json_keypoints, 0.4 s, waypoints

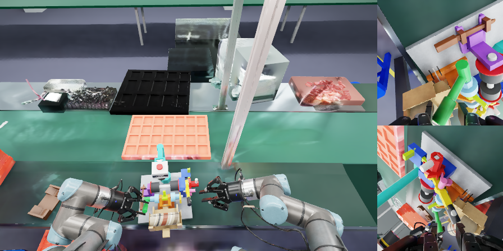R 293 -32 170, 3 88 -48, -70 -33 -64, 30. L 251 215 120, 10 -70 -71, 92 -19 33, 41. Camera -59 10 974, 68 4 -73, 5 -100 0
{"right": {"points": [290.2, -137.5, 227.3, 310.9, -24.0, 186.0, 276.0, -40.3, 154.0]}, "left": {"points": [238.6, 299.6, 204.8, 279.0, 209.6, 130.0, 223.0, 221.3, 110.2]}}

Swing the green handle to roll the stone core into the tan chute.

{"right": {"points": [290.3, -137.6, 227.3, 310.7, -24.1, 185.8, 276.2, -40.3, 154.2]}, "left": {"points": [237.4, 318.9, 225.4, 277.6, 229.1, 150.4, 222.0, 240.5, 130.9]}}
